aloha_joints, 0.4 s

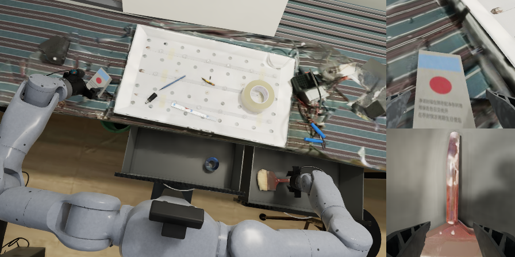R joints -22 -8 -37 -75 176 14 -30, 212 -541 -157, 0 0 -100, -98 -18 0, 42. L joints 93 -10 -79 -89 -56 34 -32, 442 412 48, 52 -29 -80, -45 -89 3, 78. Camera 147 26 1015, 19 -5 -98, 18 -98 8
[1.617, -0.180, -1.381, -1.549, -0.971, 0.596, -0.561, 0.99, -0.391, -0.143, -0.640, -1.314, 3.077, 0.239, -0.527, 0.54]

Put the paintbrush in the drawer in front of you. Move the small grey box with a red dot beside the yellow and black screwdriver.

[1.540, -0.211, -1.344, -1.564, -0.930, 0.681, -0.524, 1.00, -0.391, -0.143, -0.640, -1.315, 3.077, 0.238, -0.526, 0.54]
